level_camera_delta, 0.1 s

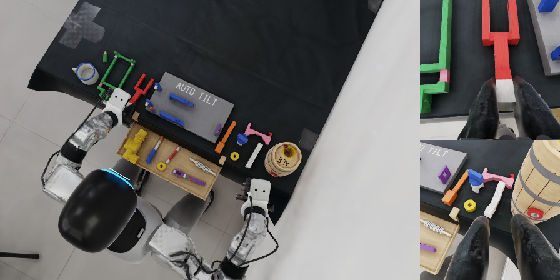R 125 1082 88, 9 63 77, 99 1 -13, 21. L -247 1199 341, 36 71 60, 86 -1 -51, 14. Camera 1220, 0 98 19, 100 0 0

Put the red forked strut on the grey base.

R500500500500500500499 L501495500500499500486
